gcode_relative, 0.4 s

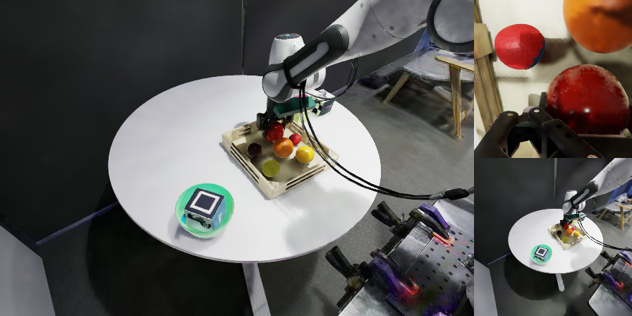R 707 -63 36, -1 0 -100, 24 97 0, 73. Camera 217 494 622, 56 -44 -70, -61 -79 1

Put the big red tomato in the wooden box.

G91 G1 X-0.7 Y0.1 Z0.2 A0.0 B0.0 C0.0 S87.8
